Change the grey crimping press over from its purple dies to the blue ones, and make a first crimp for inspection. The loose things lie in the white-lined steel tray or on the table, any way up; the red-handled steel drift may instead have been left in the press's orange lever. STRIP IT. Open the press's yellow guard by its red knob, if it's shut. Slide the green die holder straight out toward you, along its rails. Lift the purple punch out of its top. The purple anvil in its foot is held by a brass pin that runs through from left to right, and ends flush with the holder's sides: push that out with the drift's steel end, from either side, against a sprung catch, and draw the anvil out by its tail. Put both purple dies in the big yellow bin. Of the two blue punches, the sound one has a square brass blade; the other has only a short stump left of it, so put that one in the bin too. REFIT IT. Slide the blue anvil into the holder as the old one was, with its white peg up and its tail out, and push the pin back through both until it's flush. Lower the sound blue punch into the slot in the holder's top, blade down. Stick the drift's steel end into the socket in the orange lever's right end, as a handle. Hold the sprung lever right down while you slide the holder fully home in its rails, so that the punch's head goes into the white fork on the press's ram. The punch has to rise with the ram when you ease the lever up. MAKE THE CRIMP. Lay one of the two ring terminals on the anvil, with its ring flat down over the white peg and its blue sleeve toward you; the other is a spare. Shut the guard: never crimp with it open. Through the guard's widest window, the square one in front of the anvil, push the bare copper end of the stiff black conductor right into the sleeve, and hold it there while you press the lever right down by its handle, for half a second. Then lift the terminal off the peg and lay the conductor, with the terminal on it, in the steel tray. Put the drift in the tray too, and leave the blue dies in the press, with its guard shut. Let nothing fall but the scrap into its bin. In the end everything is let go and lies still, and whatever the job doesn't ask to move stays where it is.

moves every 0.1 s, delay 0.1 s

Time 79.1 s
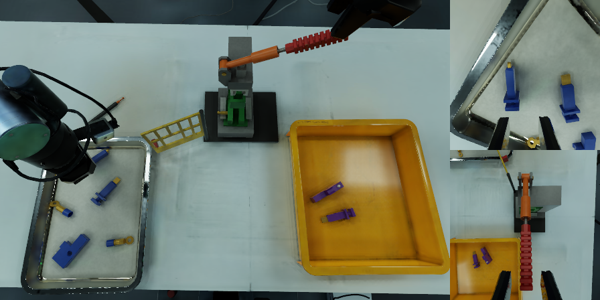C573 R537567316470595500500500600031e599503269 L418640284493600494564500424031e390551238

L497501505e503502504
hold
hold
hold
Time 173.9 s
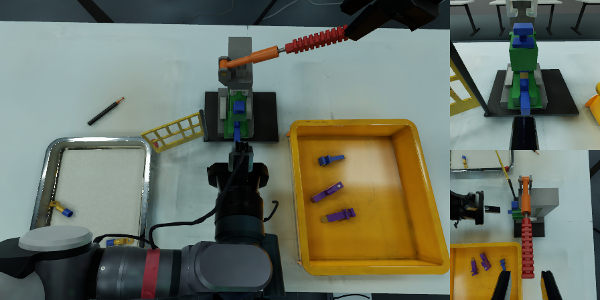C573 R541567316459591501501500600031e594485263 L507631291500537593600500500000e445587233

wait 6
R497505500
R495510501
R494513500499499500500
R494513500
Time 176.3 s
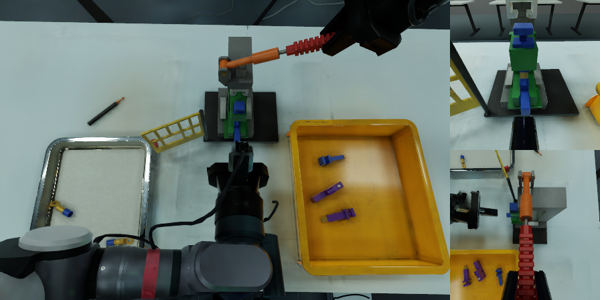C573 R538578316453589499499500600016e594492268 L507631291500537593600500500000e445587233

R503513499499501510490
R503512499499501510490
R502512499500501509490
R502513499500501509490
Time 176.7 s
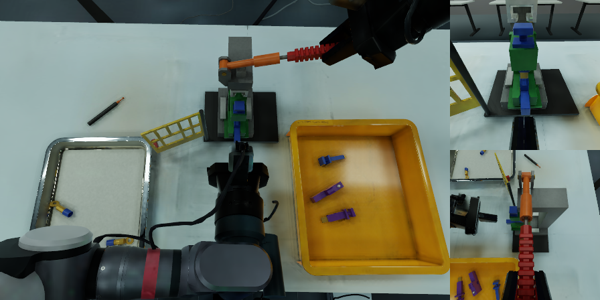C573 R539583316442581499499500600016e599499267 L507631291500537593600500500000e445587233

R502513500499500510490
R501513500499500510490
R501508499499501506490
R500508499499501505490
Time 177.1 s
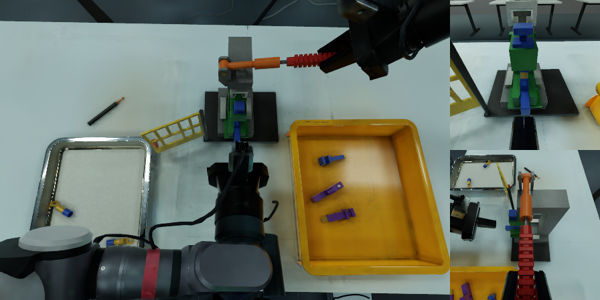C573 R540588316432573499500500600016e602507267 L507631291500537593600500500000e445587233

R500509500500500506490
R500509499500500506490
R500508499500500505490
R500508499499500505490
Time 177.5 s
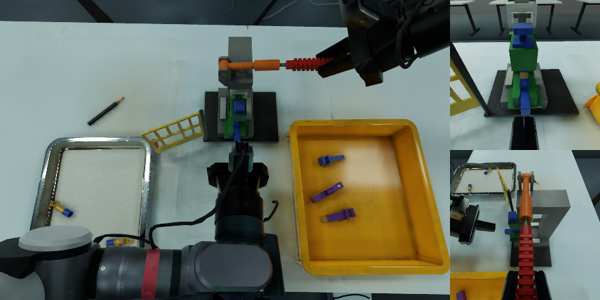C573 R540591316427568500500500600016e603512267 L507631291500537593600500500000e445587233

R500508499499500505490
R500507499500500504490
R500506499500500504490
R499506499499500504490
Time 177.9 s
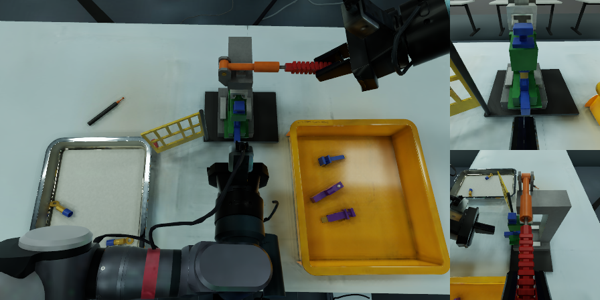C573 R540594316422563500500500600016e604516267 L507631291500537593600500500000e445587233

R499506499499500503490
R499505499500500503490
R499505499
R500505499499500502490
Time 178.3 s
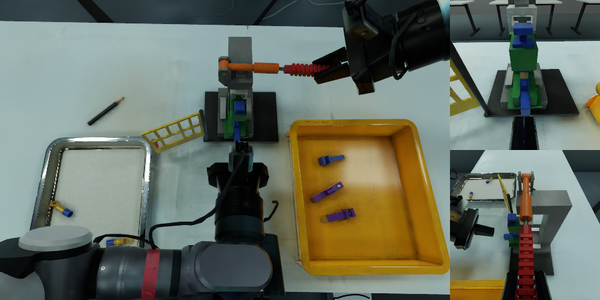C573 R540596316420560500500500600016e603519267 L507631291500537593600500500000e445587233

R500504499
R499504499500500502490
R499504499
R499504499500500502490
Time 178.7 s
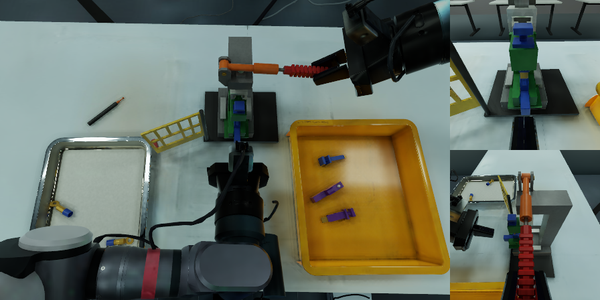C573 R540597316418558500500500600016e603521267 L507631291500537593600500500000e445587233

R499504499
R500504499499500502490
R500504499
R499504499500500502490
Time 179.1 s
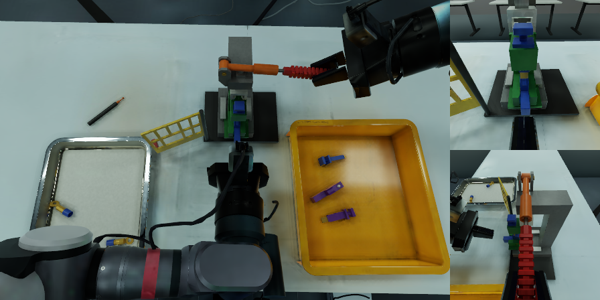C573 R540598316417555500500500600016e603523267 L507631291500537593600500500000e445587233

R499504499
R500504499499500502490
R500504499
R499504499500500502490
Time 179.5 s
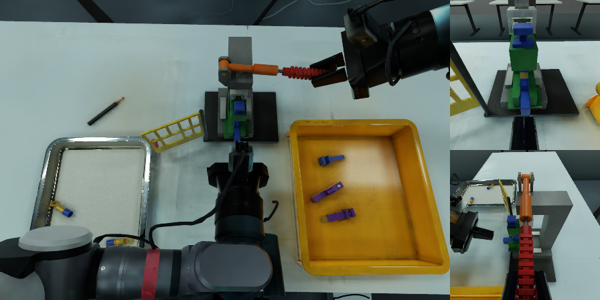C573 R540598316415553500500500600016e603525268 L507631291500537593600500500000e445587233

R499504499
R500504499
R500504499
R500504499
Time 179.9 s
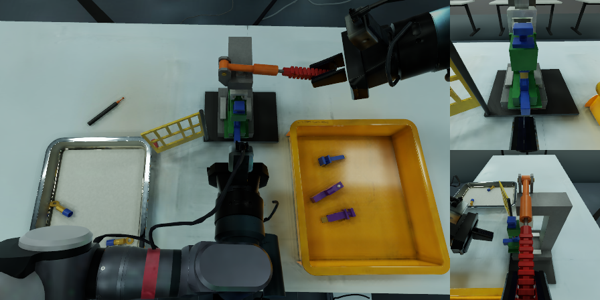C573 R539599316414552500500500600016e603526267 L507631291500537593600500500000e445587233

R500504499
R500504499
R500504499
R500504499
R500504499
R500504499
R500504499
R500504499
R500504499
R500504499
R500504499 L501507501495500500500
R500504499 L501513503491499500500
R500504499 L500510504493499499500
R500504499 L501509504493499499500
